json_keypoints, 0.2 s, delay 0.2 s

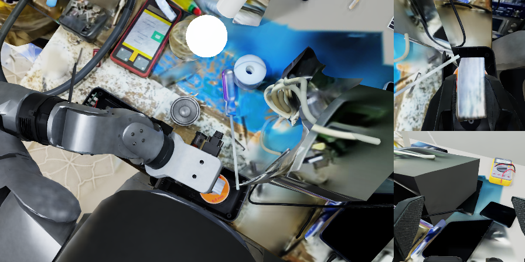R 170 -281 200, 90 35 -26, 37 -93 3, 82. L 138 3 93, 3 -71 -70, -100 -3 -1, 22. Camera 102 9 734, 15 8 -99, 48 -88 0
{"right": {"points": [62.2, -322.5, 231.4, 151.7, -233.5, 198.7, 189.2, -328.5, 202.0]}, "left": {"points": [134.8, 88.2, 176.7, 117.2, 2.0, 92.4, 159.2, 3.4, 92.7]}}

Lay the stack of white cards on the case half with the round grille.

{"right": {"points": [62.2, -322.5, 231.5, 151.7, -233.5, 198.7, 189.1, -328.5, 202.2]}, "left": {"points": [132.2, 72.7, 160.9, 118.7, -12.2, 75.6, 150.1, -11.1, 75.3]}}
